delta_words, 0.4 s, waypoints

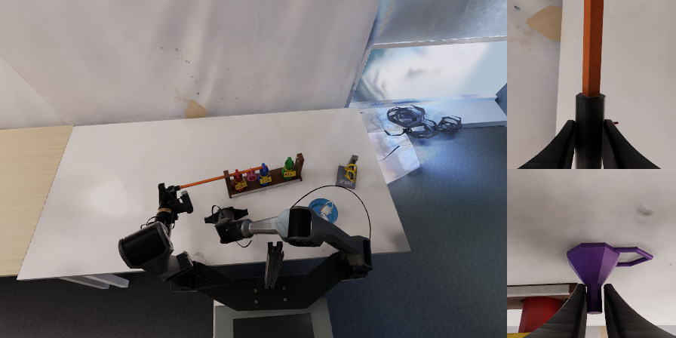R -134 989 402, -12 77 63, -98 1 -20, 13. L -337 907 453, -10 44 89, 12 90 -42, 20. Camera 1031, -2 86 52, 100 3 0

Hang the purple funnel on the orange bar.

R close 13 L right 0 tipaway 0 close 20
